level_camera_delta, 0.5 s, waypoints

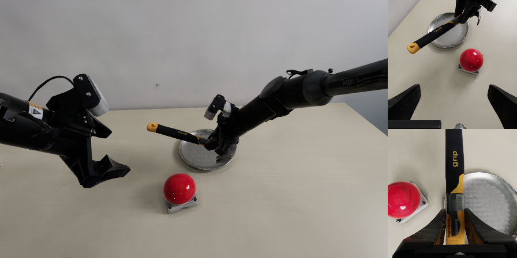R 38 362 376, -60 77 21, 36 3 93, 25. L -166 248 242, 38 81 44, 55 18 -81, 98. Camera 477, -2 64 77, 100 3 0

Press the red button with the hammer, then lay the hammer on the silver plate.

R518508544502511500475 L500500500500500500501
